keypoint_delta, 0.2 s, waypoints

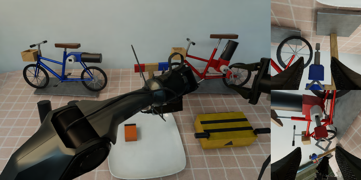R 326 391 438, -62 30 72, -4 91 -42, 61. L 93 431 447, -1 72 70, -99 7 -9, 47. Camera 541, -2 72 70, 100 2 0

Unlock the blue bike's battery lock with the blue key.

R489479474492499497505509498 L501496502547495506460501498
